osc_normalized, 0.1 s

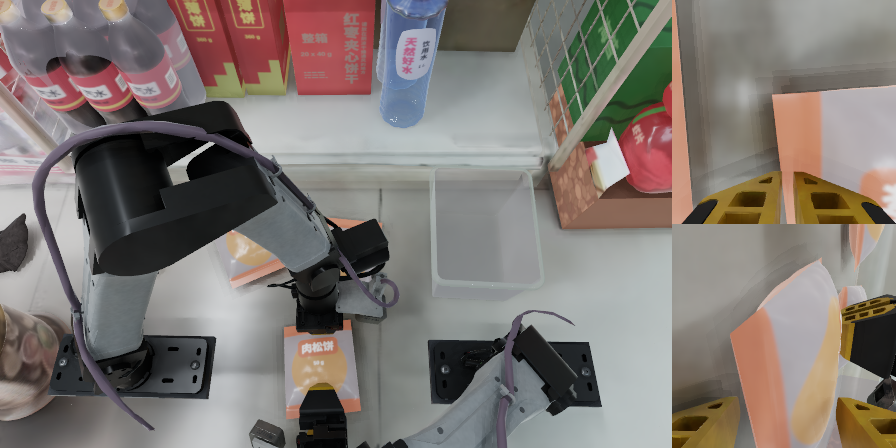R -31 0 39, 88 5 -48, 47 2 88, 48. L 92 4 27, -17 -3 -99, -98 -5 17, 4. Camera -93 -45 783, 43 4 -90, 2 -100 -3

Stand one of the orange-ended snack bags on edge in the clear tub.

[0.020, 0.000, 0.000, 0.000, 0.000, 0.000, -0.05, -0.001, 0.001, -0.002, 0.000, 0.000, 0.000, 0.92]
